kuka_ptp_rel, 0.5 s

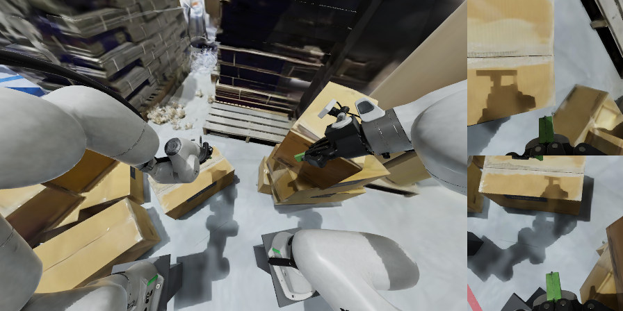R joints -13 -69 -8 -162 22 102 -61, 266 -290 824, 28 41 -87, 69 -71 -11, 0. L joints -2 33 -28 -137 -13 198 -44, 524 4 485, 38 -36 -85, 49 -70 52, 0. Camera 78 -4 1163, 54 -17 -82, -17 -98 9

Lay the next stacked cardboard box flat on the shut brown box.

R: PTP_REL {A1 -4.60, A2 -1.21, A3 -8.91, A4 4.93, A5 -7.90, A6 -8.89, A7 -4.96}
L: PTP_REL {A1 2.99, A2 1.02, A3 -5.64, A4 2.64, A5 2.03, A6 -0.37, A7 -1.53}
L: GRIP(0.0)
